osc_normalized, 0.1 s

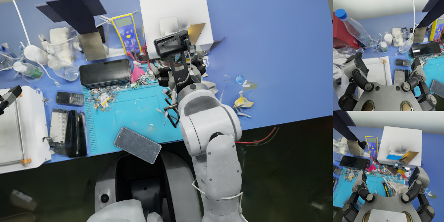R 462 -237 203, 81 13 -57, 15 -99 -1, 121. L 458 238 210, 79 -12 -60, -14 -99 1, 121. Camera 298 -192 711, 4 -1 -100, -17 -99 0

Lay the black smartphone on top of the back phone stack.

[-0.013, -0.004, -0.007, 0.001, 0.013, 0.000, -1.00, -0.015, -0.020, -0.007, 0.014, 0.009, -0.038, -0.66]
